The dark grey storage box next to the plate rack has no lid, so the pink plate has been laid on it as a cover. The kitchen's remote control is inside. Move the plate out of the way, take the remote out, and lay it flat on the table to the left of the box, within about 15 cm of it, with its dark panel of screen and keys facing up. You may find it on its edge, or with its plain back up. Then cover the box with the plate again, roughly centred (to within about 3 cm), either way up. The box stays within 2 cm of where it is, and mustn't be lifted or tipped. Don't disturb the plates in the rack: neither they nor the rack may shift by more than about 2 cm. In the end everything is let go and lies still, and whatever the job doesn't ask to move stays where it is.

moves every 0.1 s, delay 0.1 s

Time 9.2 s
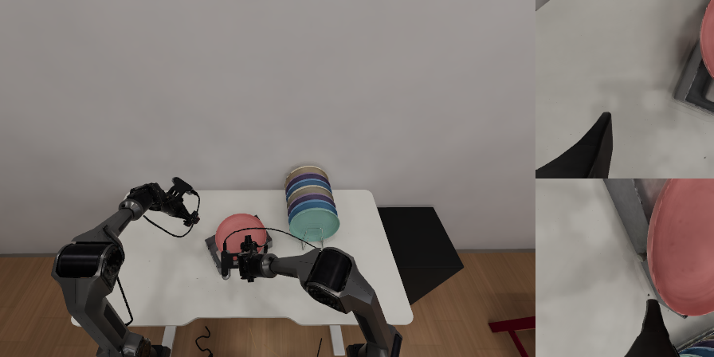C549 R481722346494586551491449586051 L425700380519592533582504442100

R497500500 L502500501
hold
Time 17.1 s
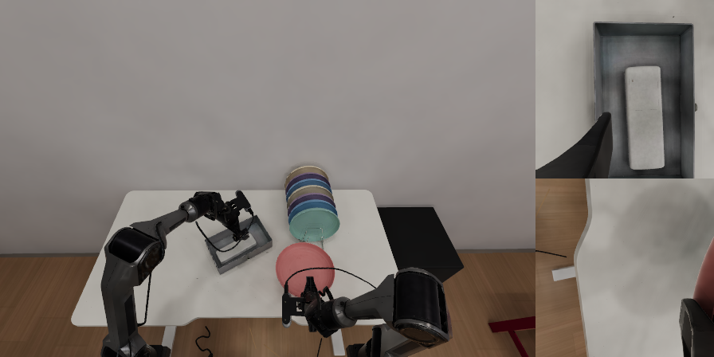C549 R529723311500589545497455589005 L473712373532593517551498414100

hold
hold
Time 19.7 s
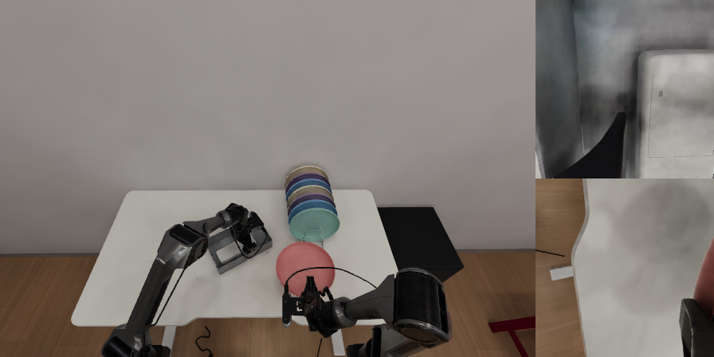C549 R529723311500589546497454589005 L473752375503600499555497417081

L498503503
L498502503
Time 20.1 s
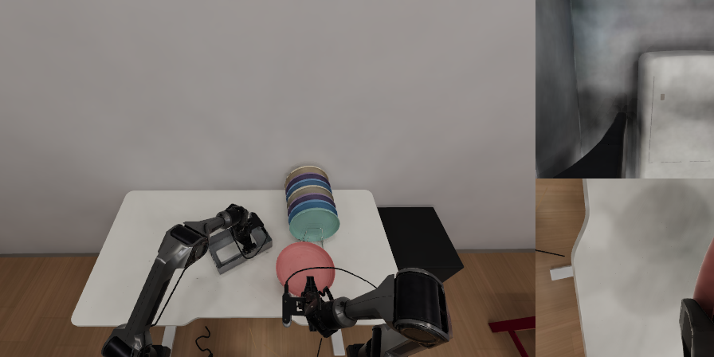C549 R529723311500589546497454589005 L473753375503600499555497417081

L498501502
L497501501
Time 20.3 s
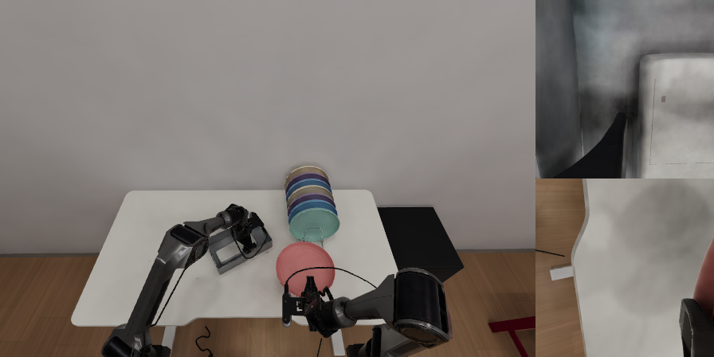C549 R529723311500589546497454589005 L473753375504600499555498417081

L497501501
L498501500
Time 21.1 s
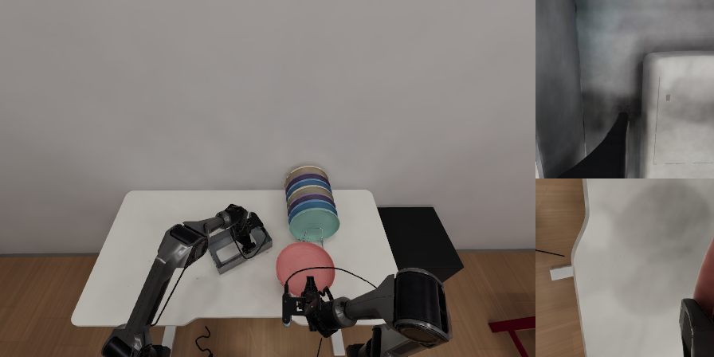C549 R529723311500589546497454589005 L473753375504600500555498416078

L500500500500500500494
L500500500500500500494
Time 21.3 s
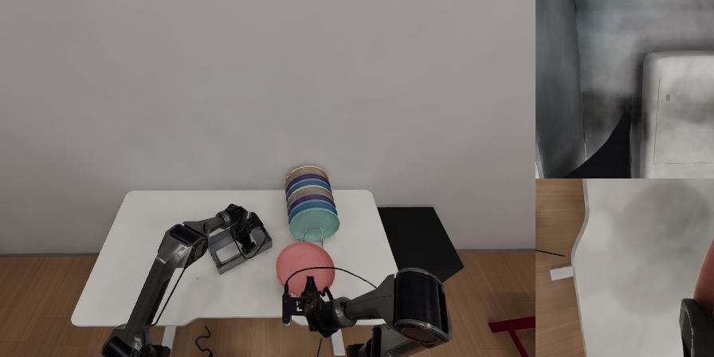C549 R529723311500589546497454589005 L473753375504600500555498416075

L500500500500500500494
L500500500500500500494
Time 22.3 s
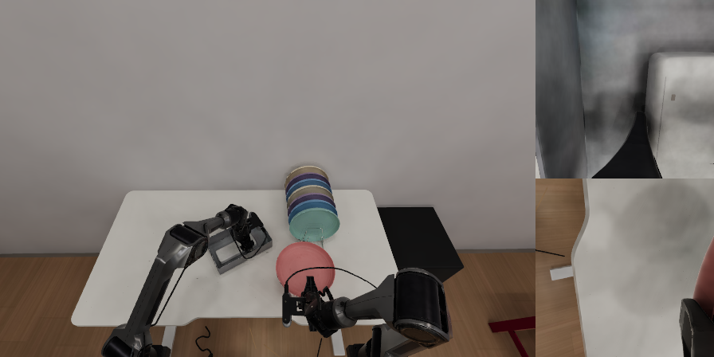C549 R529723311500589546497454589005 L473753376503600500555498416057

L501477500500500500507
L501454500
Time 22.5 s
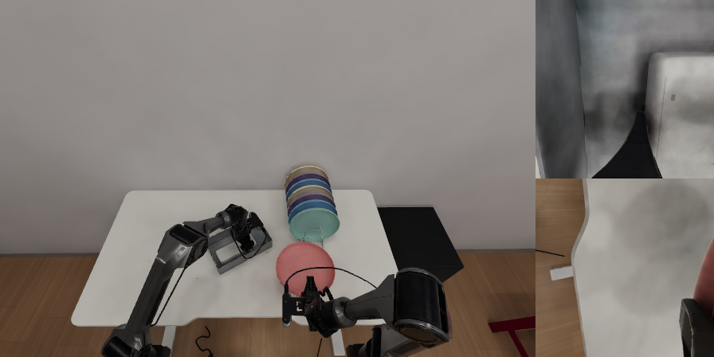C549 R529723311500589546497454589005 L473753376503600500555498416057

L498438499
L496430499501499500500
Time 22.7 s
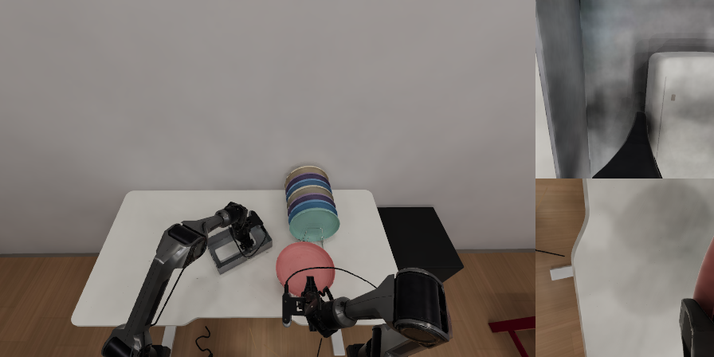C549 R529723311500589546497454589005 L472748375503600499555498416057

L483447494498493501500
L470466488494487503500
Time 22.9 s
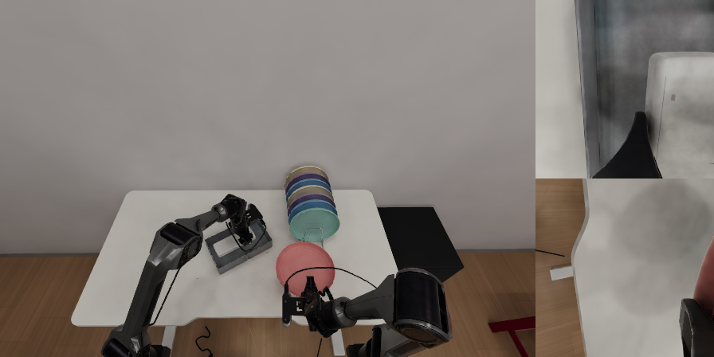C549 R529723311500589546497454589005 L472740376503600500554498416057

L470482488493487504500
L465490487492485504500
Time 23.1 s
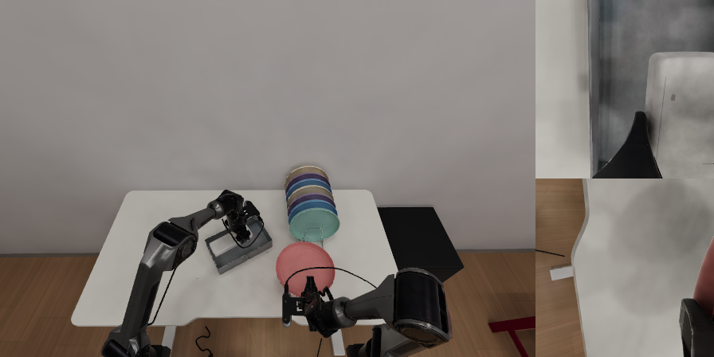C549 R529723311500589546497454589005 L468733374502600497559497420057

L462491486493484504500
L466491486494485504500
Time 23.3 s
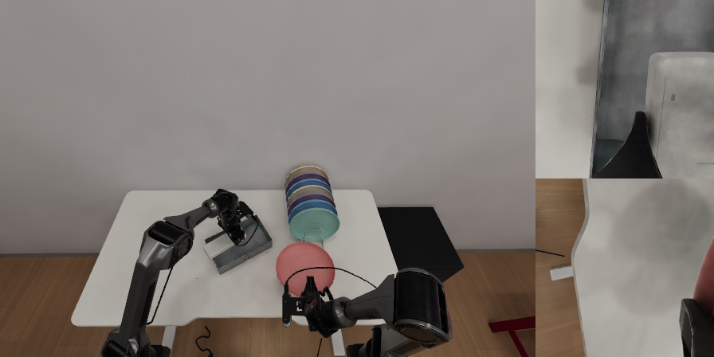C549 R529723311500589546497454589005 L462733372499600492566495425057

L464491486494484504500
L462492486493484504500
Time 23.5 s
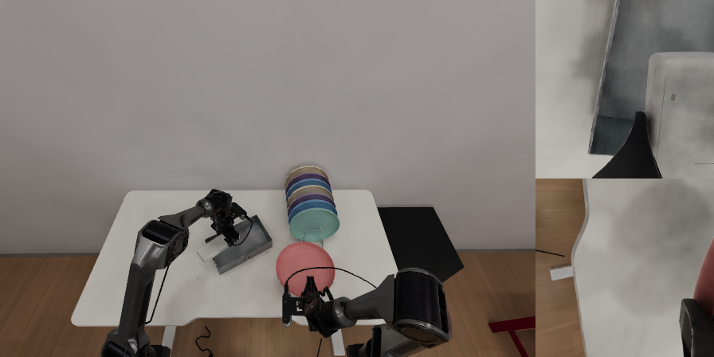C549 R529723311500589546497454589005 L456732369498599488572494431057

L463492486493485504500
L461492485493484504500
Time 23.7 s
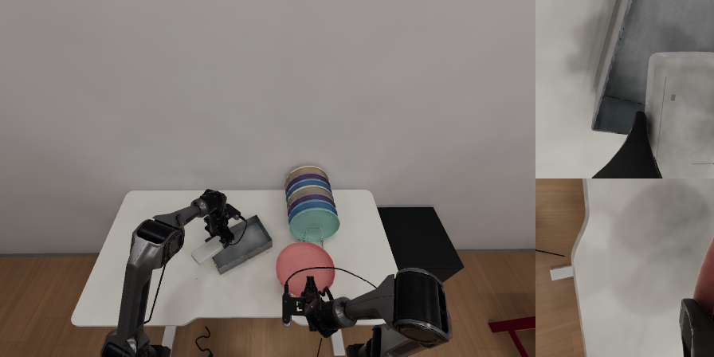C549 R529723311500589546497454589005 L452732367497599486576493435057

L460492484493483504500
L464492485494485504500
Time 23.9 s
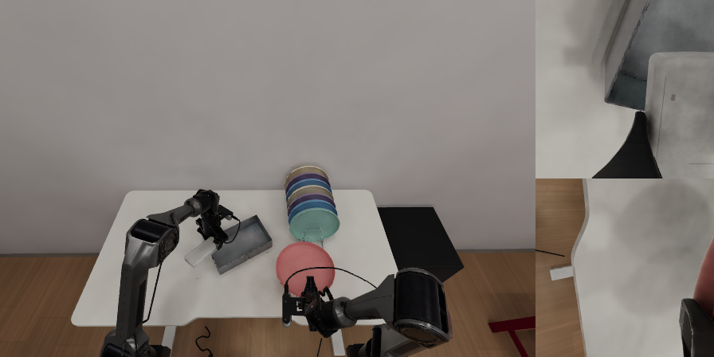C549 R529723311500589546497454589005 L444732364496598480582492444057

L464492485493485504500
L462493484492484504500
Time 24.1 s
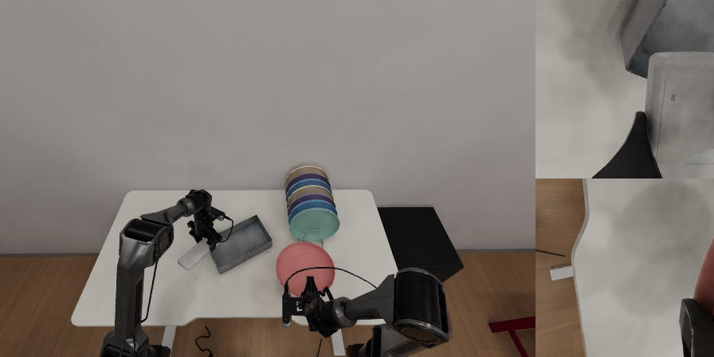C549 R529723311500589546497454589005 L438732362495597476587492451057

L464493484493485504500
L462498483492483505500
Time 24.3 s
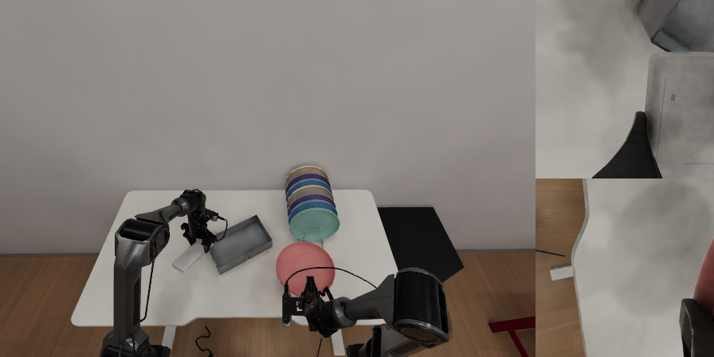C549 R529723311500589546497454589005 L432732360495596472591492458057

L461503483491481506500
L472502487493485504500
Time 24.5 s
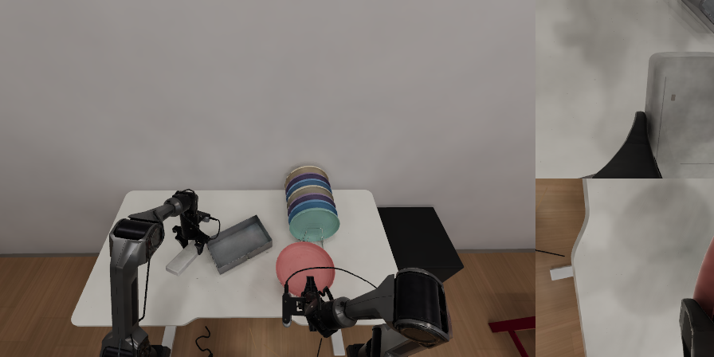C549 R529723311500589546497454589005 L426732357496595468594493467057

L477513487492485504500
L478524487490484505500
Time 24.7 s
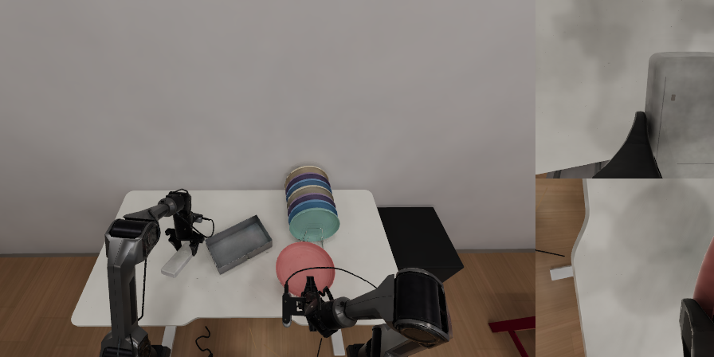C549 R529723311500589546497454589005 L421732356496594466596494474057

L485523488491487504500
L488524491492487504500
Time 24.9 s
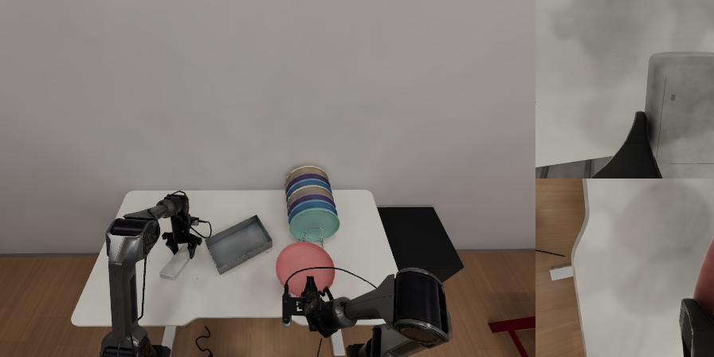C549 R529723311500589546497454589005 L418737353497592460598496483057

L490521496494488504500
L491521498495488503500
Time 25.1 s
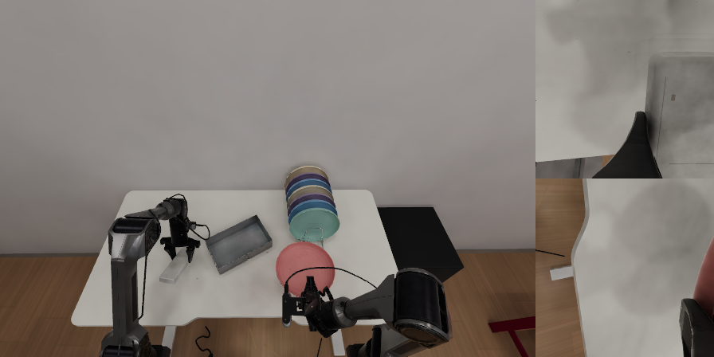C549 R529723311500589546497454589005 L416741352498590456599497488057

L493518497496490503500
L496510499498493502500
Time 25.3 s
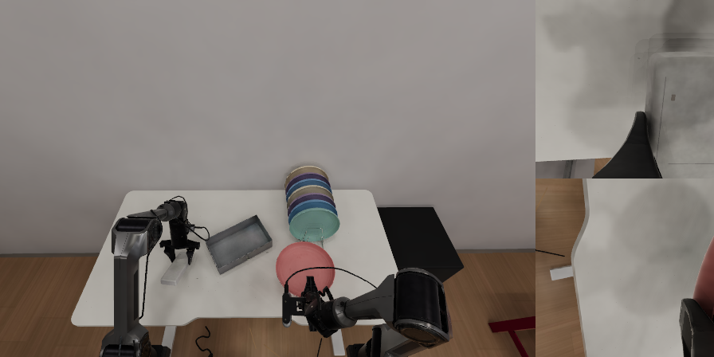C549 R529723311500589546497454589005 L414746351499588453600499495057

L498508501499495501500
L499508503
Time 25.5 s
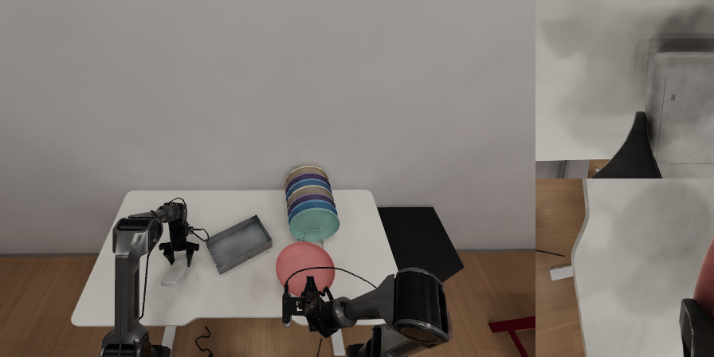C549 R529723311500589546497454589005 L413748350499587451600500498057

L500509502
L500508502
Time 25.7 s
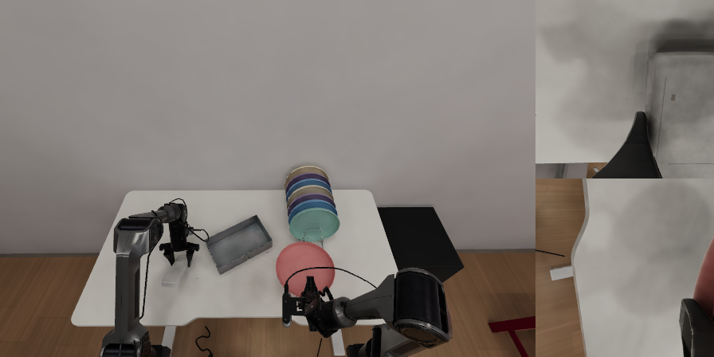C549 R529723311500589546497454589005 L413749350499587451600500498057

L500508502
L500510502
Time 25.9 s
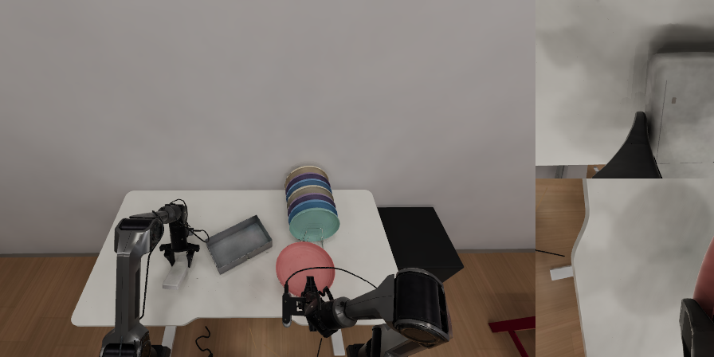C549 R529723311500589546497454589005 L413750350499587451600500498057

L500510502
L500507502
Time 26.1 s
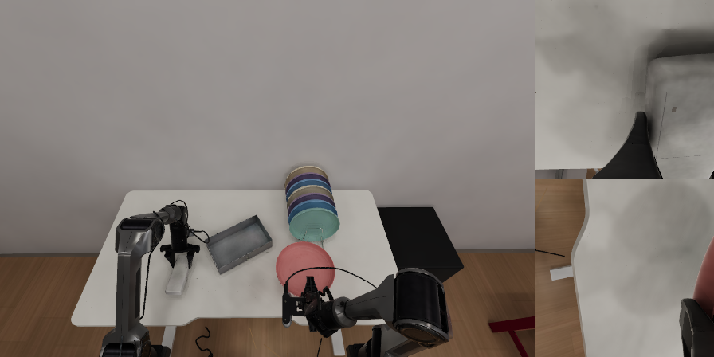C549 R529723311500589546497454589005 L413752350499587451600500498057

L500503502
L500500503
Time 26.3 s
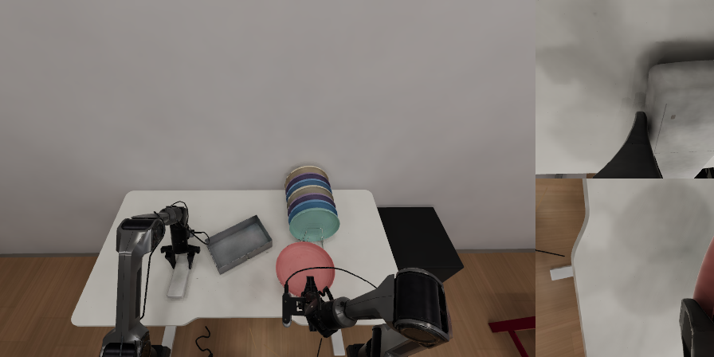C549 R529723311500589546497454589005 L413754350499587451600500498057

L500499502
L500498502
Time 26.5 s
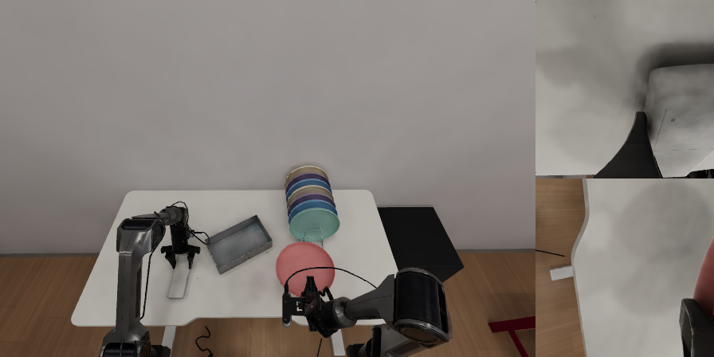C549 R529723311500589546497454589005 L413754350499587451600500498057

L500498502
L500499502
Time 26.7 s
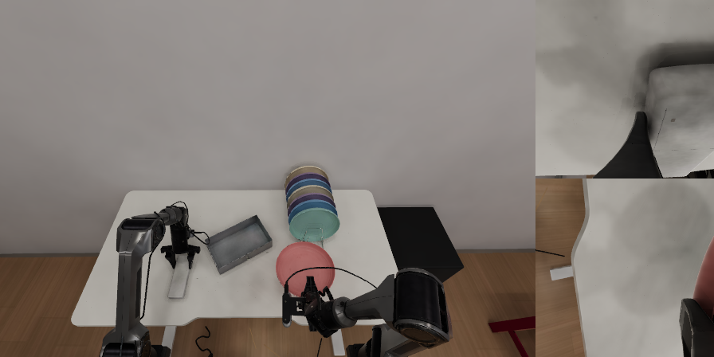C549 R529723311500589546497454589005 L413754350499587451600500499057

hold
hold
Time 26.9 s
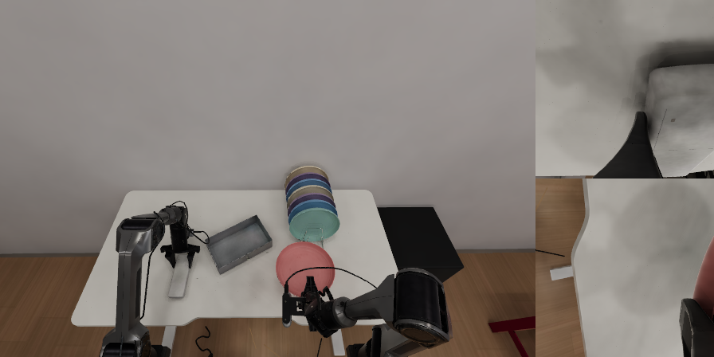C549 R529723311500589546497454589005 L413754351499588452600500499057

L501499499
L501499498
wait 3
L500485502505501500500
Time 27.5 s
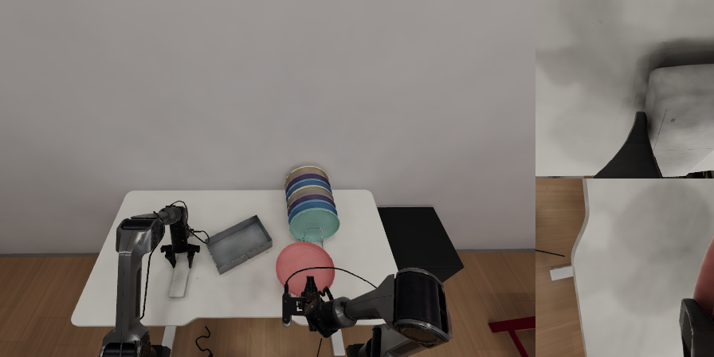C549 R529723311500589546497454589005 L413754351500588452600500500057

L500471505511501500500
L500463508515500500500
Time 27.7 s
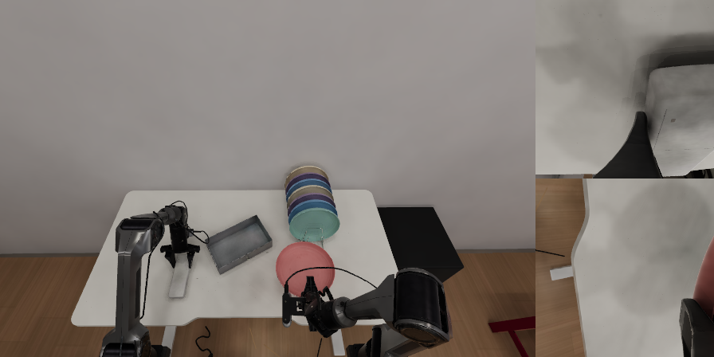C549 R529723311500589546497454589005 L413752350500588453600500500057

L500458513520500500500
L500458515522501500500
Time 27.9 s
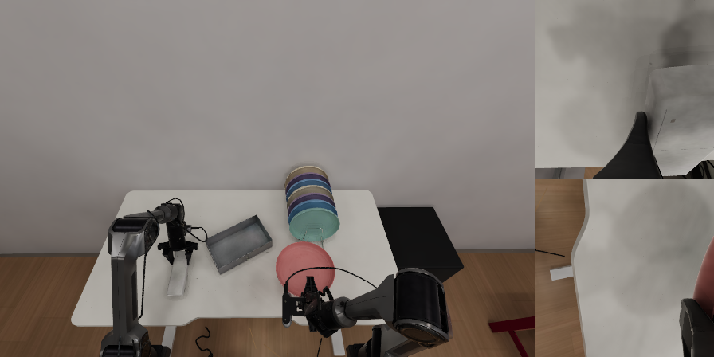C549 R529723311500589546497454589005 L413747351500591458600500500057

L500468512518501500500
L500471518519501500500
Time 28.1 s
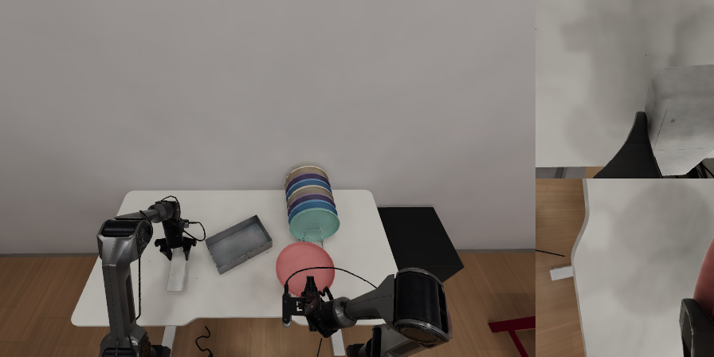C549 R529723311500589546497454589005 L413738354500595470600500501057

L500471523522501500500
L501471530525501500500
